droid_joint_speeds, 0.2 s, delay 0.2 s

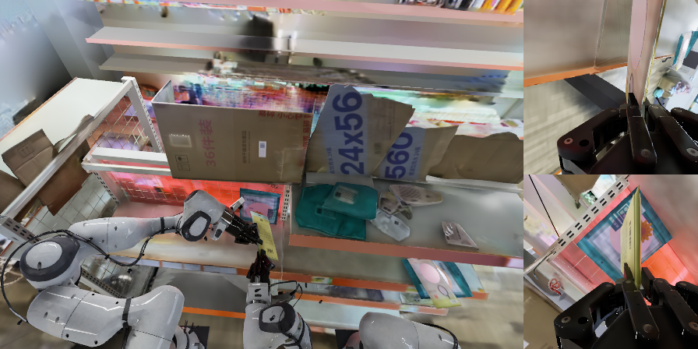R joints -14 -70 99 -151 -25 161 67, 300 54 192, 97 -3 -25, -17 66 -73, 17. L joints -101 -71 93 -151 36 143 133, 350 63 189, -21 -75 -63, 17 -66 73, 9. Camera -94 75 1138, 65 -1 -76, 2 -100 3

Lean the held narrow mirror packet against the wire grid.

[0.48, 0.19, -0.08, -0.04, 0.07, -0.47, -0.05, 0.51, 0.04, 0.02, -0.01, -0.02, 0.01, 0.00, 0.00, 1.00]
